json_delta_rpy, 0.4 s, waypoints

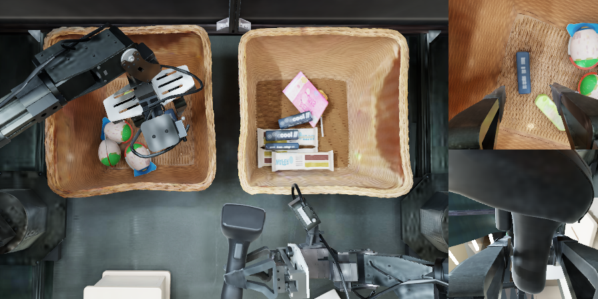R -53 9 240, -1 100 -2, -1 -2 -100, 37. L 209 132 133, -32 -12 -94, -41 91 2, 43. Camera 115 20 801, 5 0 -100, 1 -100 0

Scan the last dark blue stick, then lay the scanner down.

{"right": {"position": {"x": 0.2, "y": -0.1, "z": -0.2}, "rotation": {"roll": -0.1, "pitch": 0.0, "yaw": 0.1}, "grip": 0.00}, "left": {"position": {"x": 0.3, "y": -0.3, "z": -119.9}, "rotation": {"roll": -2.4, "pitch": 4.6, "yaw": -0.7}, "grip": 0.69}}
